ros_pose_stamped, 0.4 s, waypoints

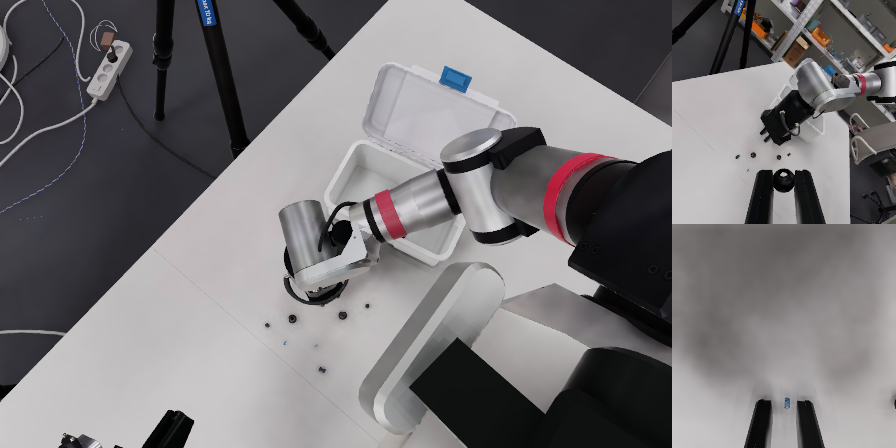R 298 -101 13, 1 0 -100, -93 37 -1, 17. L 276 184 272, 26 -92 -30, -69 -40 61, 14. Camera 151 19 940, 19 -24 -95, -78 -62 0
right_pose: {position: {x: 0.2979, y: -0.1012, z: 0.0126}, orientation: {x: -0.560, y: 0.828, z: -0.002, w: 0.003}}
right_gripper: {position: 0.0170}
left_pose: {position: {x: 0.2760, y: 0.1838, z: 0.2719}, orientation: {x: 0.771, y: -0.238, z: 0.323, w: 0.494}}
left_gripper: {position: 0.0142}

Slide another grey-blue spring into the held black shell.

right_pose: {position: {x: 0.2967, y: -0.0996, z: 0.0106}, orientation: {x: -0.561, y: 0.828, z: 0.001, w: 0.001}}
right_gripper: {position: 0.0013}
left_pose: {position: {x: 0.2764, y: 0.1830, z: 0.2724}, orientation: {x: 0.771, y: -0.238, z: 0.322, w: 0.495}}
left_gripper: {position: 0.0000}
